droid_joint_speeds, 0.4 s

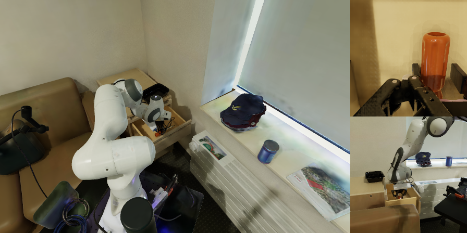R joints 39 77 -22 -85 48 154 17, 602 172 -179, 3 -2 -100, 49 87 0, 46. Camera -252 -319 938, 66 29 -70, 40 -92 0

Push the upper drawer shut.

[-0.01, -0.01, 0.01, 0.00, 0.00, 0.00, -0.01, 0.43]
